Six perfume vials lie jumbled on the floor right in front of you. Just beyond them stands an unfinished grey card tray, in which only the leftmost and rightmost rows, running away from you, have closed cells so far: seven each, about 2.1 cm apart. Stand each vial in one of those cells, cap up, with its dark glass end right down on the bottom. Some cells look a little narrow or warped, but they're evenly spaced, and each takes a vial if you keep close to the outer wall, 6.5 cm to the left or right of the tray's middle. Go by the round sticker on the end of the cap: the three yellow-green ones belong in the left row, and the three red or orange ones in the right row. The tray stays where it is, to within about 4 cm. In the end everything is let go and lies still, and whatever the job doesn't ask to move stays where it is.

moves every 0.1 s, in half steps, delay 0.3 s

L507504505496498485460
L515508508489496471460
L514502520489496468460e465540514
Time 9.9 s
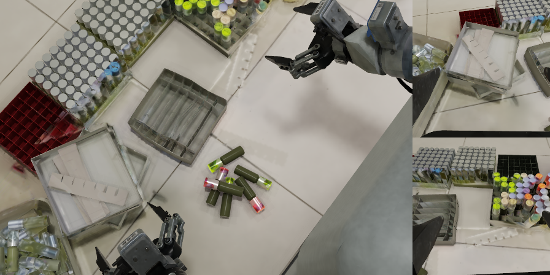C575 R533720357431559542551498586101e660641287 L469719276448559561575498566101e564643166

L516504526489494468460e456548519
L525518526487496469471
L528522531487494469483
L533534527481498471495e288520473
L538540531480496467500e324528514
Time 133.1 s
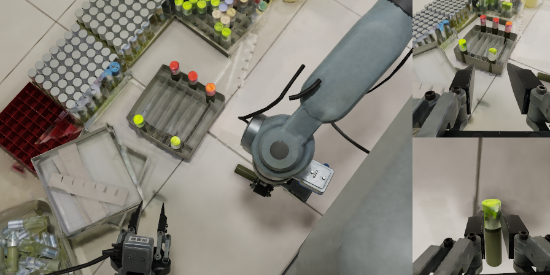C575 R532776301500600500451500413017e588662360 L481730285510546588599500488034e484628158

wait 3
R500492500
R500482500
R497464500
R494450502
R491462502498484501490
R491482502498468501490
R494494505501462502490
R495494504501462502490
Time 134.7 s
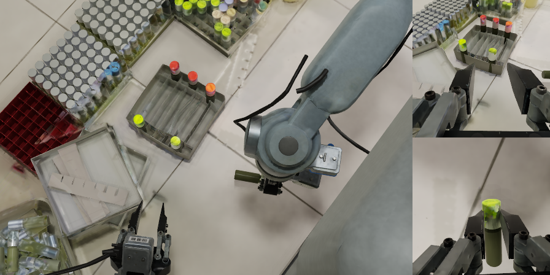C575 R533768301500600499484499401017e584657366 L481730285510546588599500488034e484628158

R493498511501460502490
R496498508501460502490
R497498505500462500490e438462513
R495498504500462500490e424456511
R489500512503460500490
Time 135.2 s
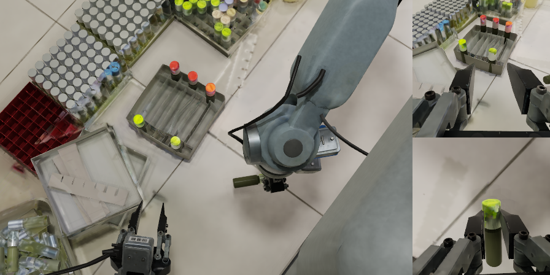C575 R532768301500600499519499402017e573650370 L481730285510546588599500488034e484628158

R496502511503460500490
R496502508501462502490e431458498
R496504508500462500490e420450494
R490504513503460500490
R494506515503462500490
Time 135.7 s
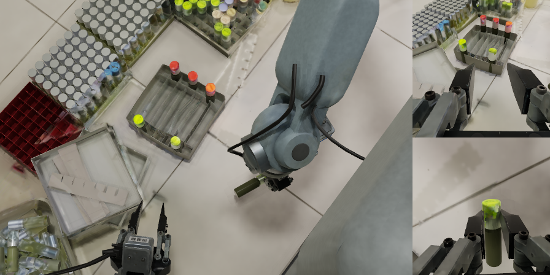C575 R532768301500600499551499414017e559642372 L481730285510546588599500488034e484628158

R496506511503462500490e430456478
R496506511503462500490e424454472
R492506512501460502490
R496510514503462500490
R495510509503462500490
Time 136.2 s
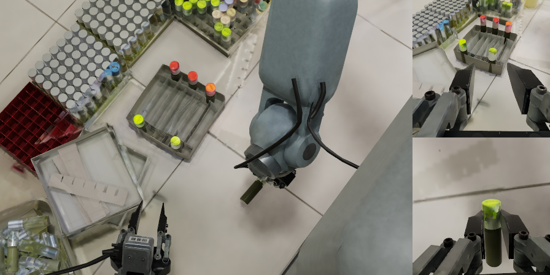C575 R531769302500600499577499436017e543633368 L481730285510546588599500488034e484628158

R494510505500462500490
R495510509500462500490
R496514508503478500490
R498516504e510516499
R500516500e522524511
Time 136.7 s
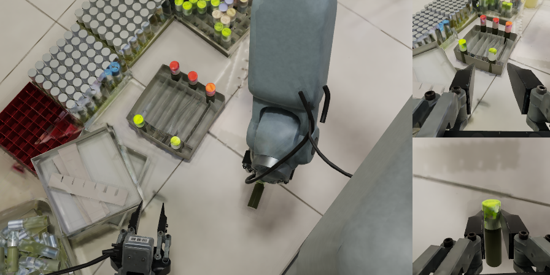C575 R531771302500600499594499467017e531627362 L481730285510546588599500488034e484628158

R499514498
R494512499
R494506499498502501516
R496502498498500501516
R497500503500500500514
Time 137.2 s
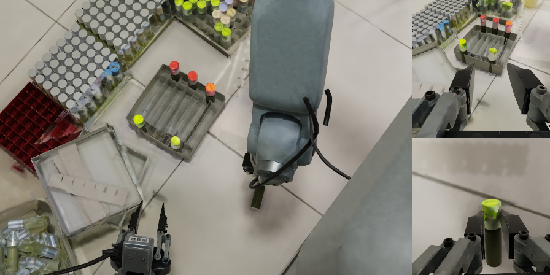C575 R531775303501600500596500473017e531629360 L481730285510546588599500488034e484628158

hold
hold
hold
hold
R497496500485500504500
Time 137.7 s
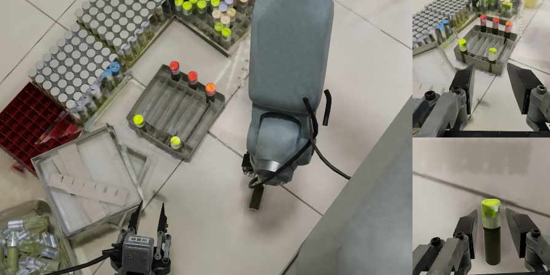C575 R531776303500600499596500473032e532629361 L481730285510546588599500488034e484628158

R499492498471500509500
R505494512468502508500e563484570
R505496506468500508500e572496565
R503498500465502508500
R499498498465502508500
R502502509468502508500
R502504509468502511500e556514526
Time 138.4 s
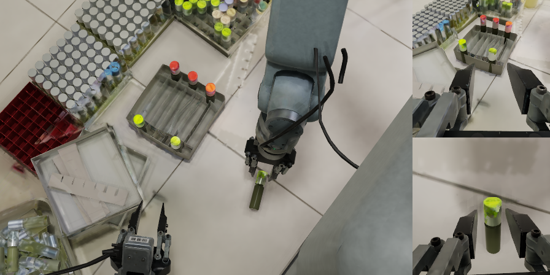C575 R530774302493596474596500473032e543626372 L481730285510546588599500488034e484628158

R505506509481500505500e538514515
R502506509
R493498495
R497498497
hold
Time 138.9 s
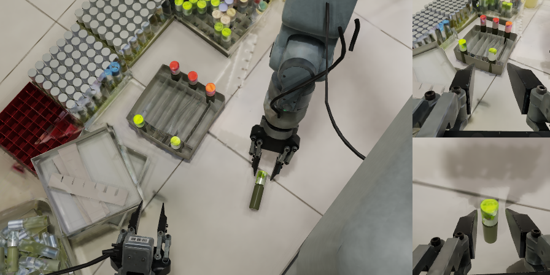C575 R531774303487587452596499473032e553627378 L481730285510546588599500488034e484628158

hold
R501502494
R501506494503500500500
R501508494
R500508497
R502506499500500500468
R500502500500500500468
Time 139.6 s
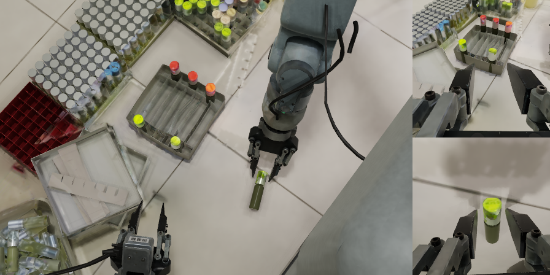C575 R531775302487587452596500473032e553628378 L481730285510546588599500488034e484628158

R499500498500500500479
R499500498500500500484
R500500500500500500484
R500500500500500500484
hold
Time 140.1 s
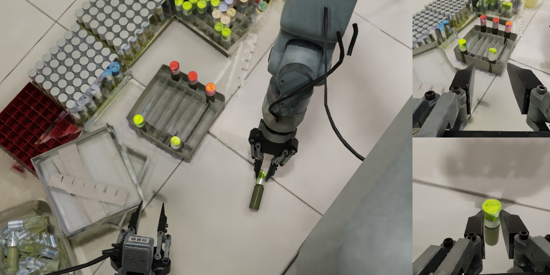C575 R531776302487587452596500473017e552628378 L481730285510546588599500488034e484628158

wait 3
R500492500
R500482500
R498464501
R501452502
R498454501495514494490
R497462503491530486490
R491468505490536485490
R486466502488534486490
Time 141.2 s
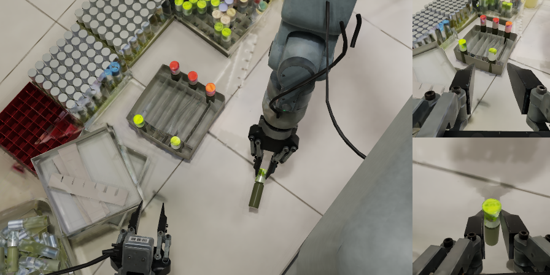C575 R530768302487587452596499471017e553624380 L481730285510546588599500488034e484628158

R485468504490534485490
R484470506490536485490
R483470504488536486490
R484472506490534485490
R482474507490534485490
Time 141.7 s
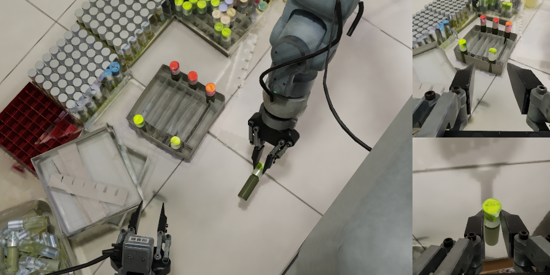C575 R528761303483585449581483444017e561620385 L481730285510546588599500488034e484628158

R478474505487534485490e540500511
R480476507487534485490
R480478507487534485490
R480480507487532485490
R478480508486532483490
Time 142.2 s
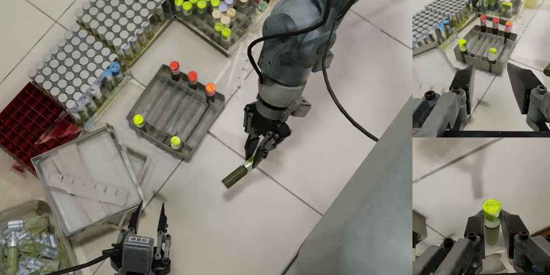C575 R523754305479582447556466424017e570618389 L481730285510546588599500488034e484628158

R476482509486534483490
R475484513489534483490
R476486512487532482490
R473486512486532483490
R473488515486532483490
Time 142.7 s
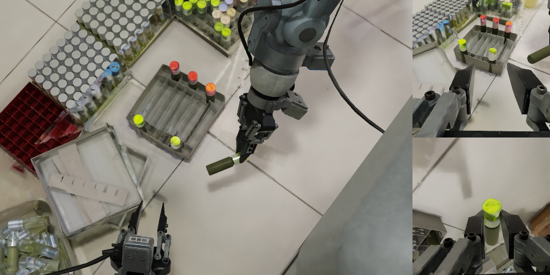C575 R518749307475579445525450417017e576619390 L481730285510546588599500488034e484628158

R476490515486532483490
R473490515486532483490e523512499
R473492515487532482490
R473492515485532482490
R473492515485532482490
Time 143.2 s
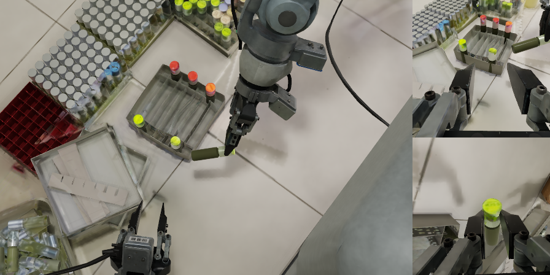C575 R511746309471576442492438422017e580620390 L481730285510546588599500488034e484628158

R473494517485532482490
R473494515485530482490
R474496516485530482490
R473498515485530482490
R473498515485530482490
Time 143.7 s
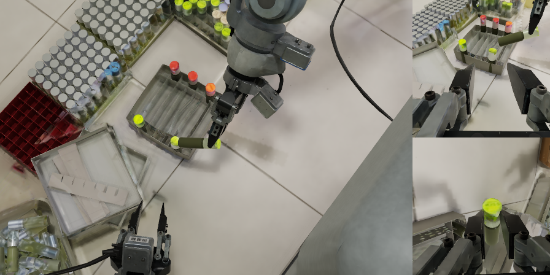C575 R504743312467573441460432438017e583622390 L481730285510546588599500488034e484628158

R473498515483530480490
R473500515482530481490
R472500513482528481490e505518493
R475502513483528480490
R472500513482528481490
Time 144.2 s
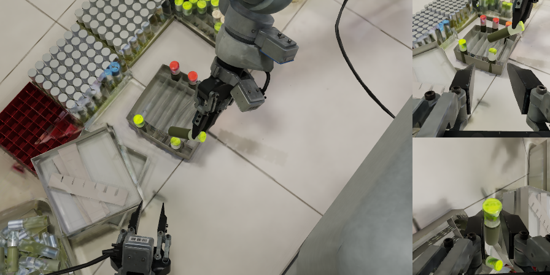C575 R498742316463570439434434464017e583624389 L481730285510546588599500488034e484628158

R475502513482528481490
R476504515482528481490
R476506515481528480490
R476506515481528480490
R477506514482528478490
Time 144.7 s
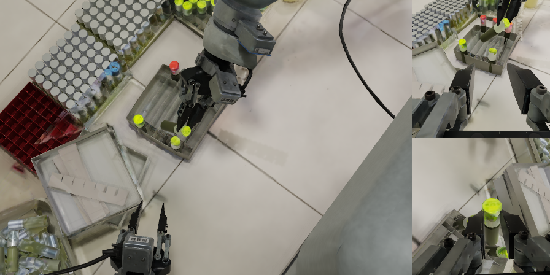C575 R491742318459567438418444494017e583628387 L481730285510546588599500488034e484628158

R479506512483526480490
R485504507488514489490
R488506507490514491490
R488506507487518487490
R488506507488516486490
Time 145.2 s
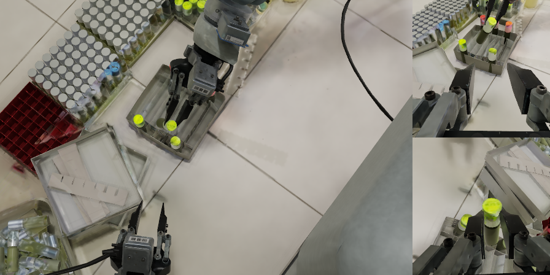C575 R486743321456564437411460522017e581631386 L481730285510546588599500488034e484628158

R488506507488516486490
R486504509486518486490e505520491
R488508507486518486490e507522489
R492506506491510492490
R497502503
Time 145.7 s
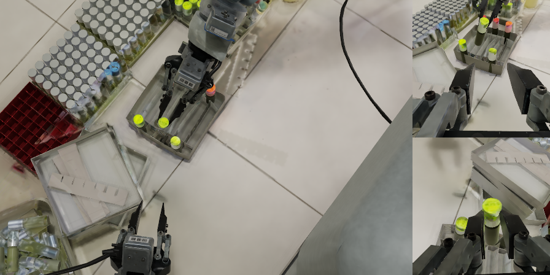C575 R483744322454561436412474539017e580633384 L481730285510546588599500488034e484628158

hold
hold
hold
R493502504492512491490
R487506506483522483490
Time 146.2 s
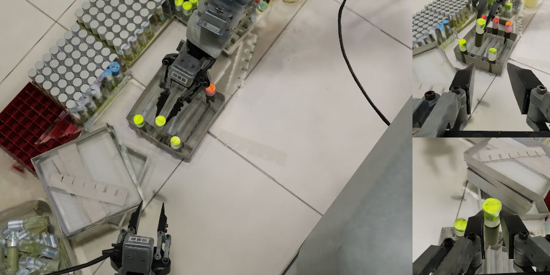C575 R482745323453560435413480545017e581636383 L481730285510546588599500488034e484628158

R485510507478524479490
R486512509479524478490
R492510509488514486490
R494508505488514489490
R491510505482520484490
R495510504487514487490
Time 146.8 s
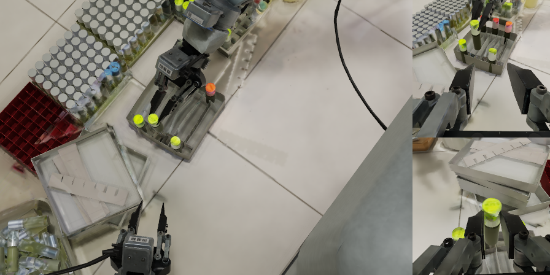C575 R479746324451558435420500560017e580639381 L481730285510546588599500488034e484628158

R495510507486514486490
R492510506481520480490
R495510504487514487490
R500506503497504497490e508510494
hold
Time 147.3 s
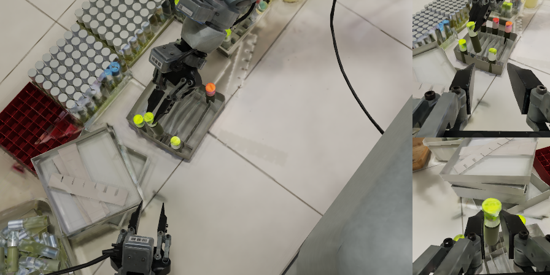C575 R477747325448555434432520570017e580642379 L481730285510546588599500488034e484628158

hold
hold
hold
hold
R504504499
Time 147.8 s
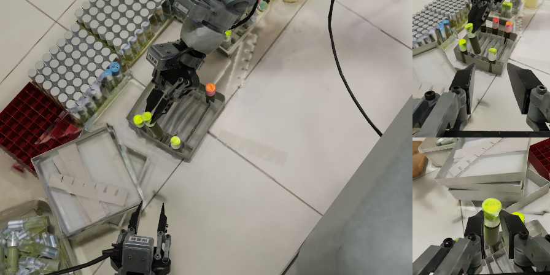C575 R476748325447554434435524572017e580644377 L481730285510546588599500488034e484628158

R505510496
R505514496
R500516497
R499516496
R499518496
R499516496
R499514496
R499510498
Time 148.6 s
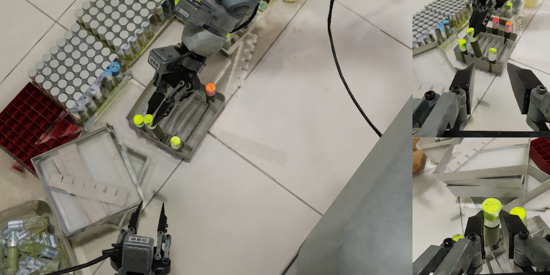C575 R476751324447554435435524572017e580646376 L481730285510546588599500488034e484628158

R499508498
R496506501
R496504501
R494502502
R493502504
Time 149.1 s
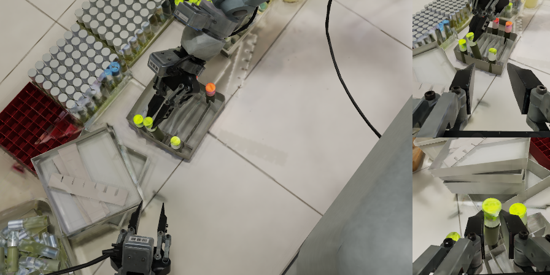C575 R476754324447554435435524572017e578647375 L481730285510546588599500488034e484628158

R493502504
R494502502
R496504501
R497504500500500503490
R500506500504500507490
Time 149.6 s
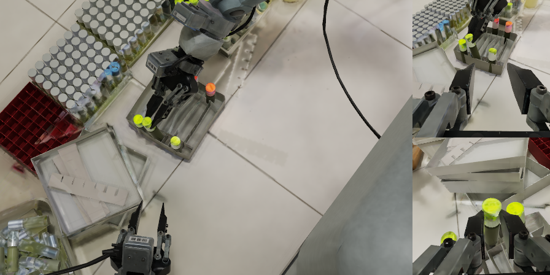C575 R475755325448555434435525572017e577648374 L481730285510546588599500488034e484628158

R503506497505500509490
R506506495506502511490
R508506494506500511490
R509508492506500511490
R509510492506500511490
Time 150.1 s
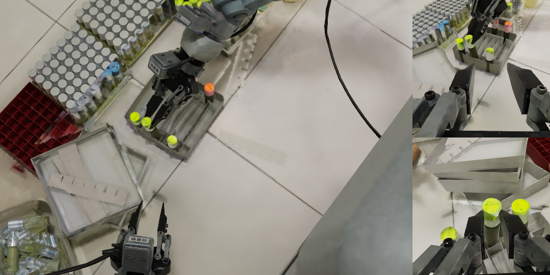C575 R475756325445553436434519573017e577649373 L481730285510546588599500488034e484628158

R511510491506500511490
R511512491506500511490
R511512491506500511490
R509514492505500509490
R509512495504500507490
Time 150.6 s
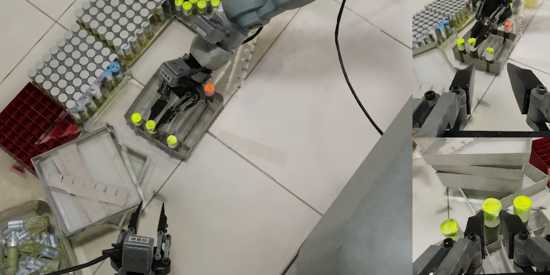C575 R476758324439551439433508574017e581650373 L481730285510546588599500488034e484628158

R507512496505500506490
R505508496
R502502496e508508494
Re506506495
hold
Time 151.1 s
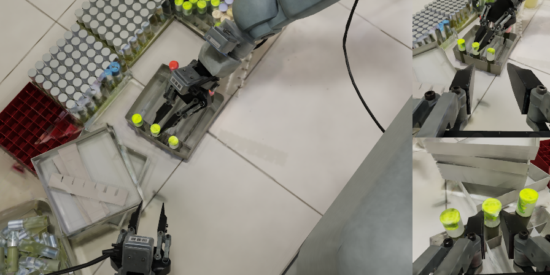C575 R478761323436550442433500574017e582652371 L481730285510546588599500488034e484628158

hold
hold
R499500498500500500514
R500500500500500500512
R500500500500500500510
hold
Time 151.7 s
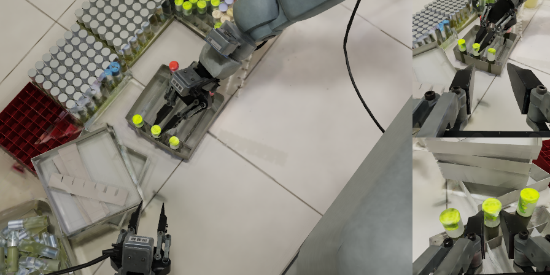C575 R478761323436550442433500574017e583652371 L481730285510546588599500488034e484628158

hold
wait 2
R503486503
R508472506
R510452512
R512440514
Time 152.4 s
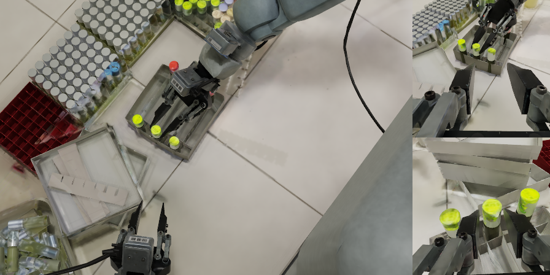C575 R479760323436550442433500574027e584652372 L481730285510546588599500488034e484628158

R518428519
R523422525
R531426531
R535434533e559460521
R528458524e545476510
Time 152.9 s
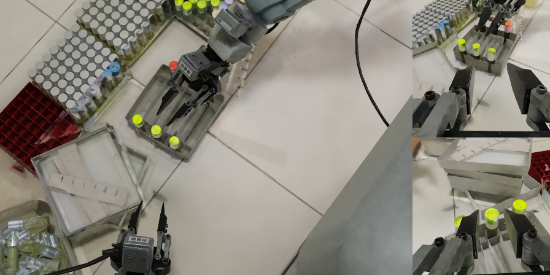C575 R483748327436550442433500574027e592644378 L481730285510546588599500488034e484628158

R516478513
R510490502
R509492508
R509492511
R508490509
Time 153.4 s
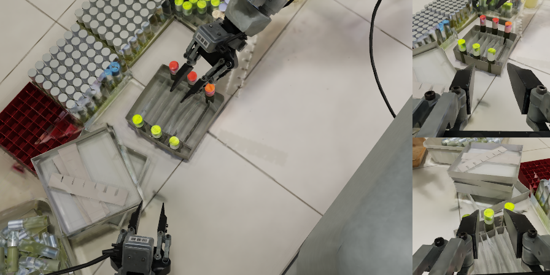C575 R490738333436550442433500574027e602636383 L481730285510546588599500488034e484628158

R505490506
R501492504
R497496503
R497496503
R497496503
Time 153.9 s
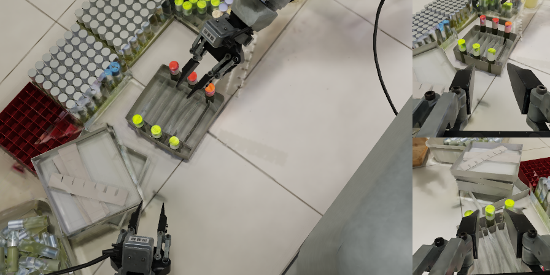C575 R492736335436550442433500574027e604634383 L481730285510546588599500488034e484628158

hold
hold
hold
hold
hold
hold
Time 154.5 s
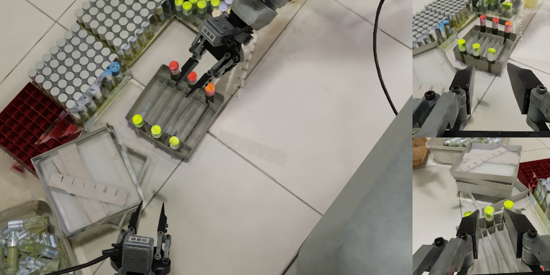C575 R492736335436550442433500574027e605634383 L481730285510546588599500488034e484628158

hold
hold
hold
hold
hold
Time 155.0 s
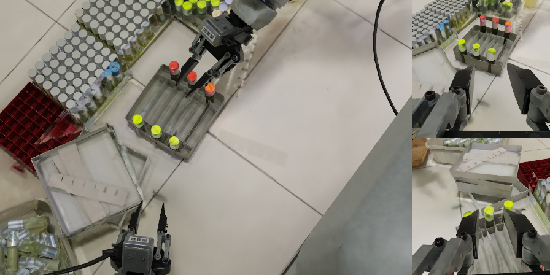C575 R492736335436550442433500574027e605634383 L481730285510546588599500488034e484628158

hold
hold
hold
hold
hold
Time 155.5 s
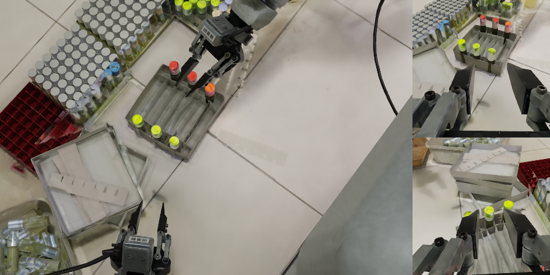C575 R492736335436550442433500574027e605634383 L481730285510546588599500488034e484628158

done
